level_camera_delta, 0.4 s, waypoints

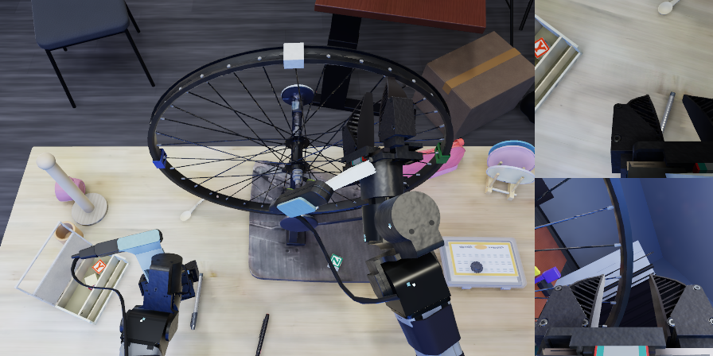R 141 490 404, -2 -30 95, 34 -90 -28, 56. L -243 977 298, -14 76 63, 97 -3 25, 45. Camera 1117, -2 88 48, 100 3 0

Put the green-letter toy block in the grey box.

R500500500500500500499 L569498495506508500501
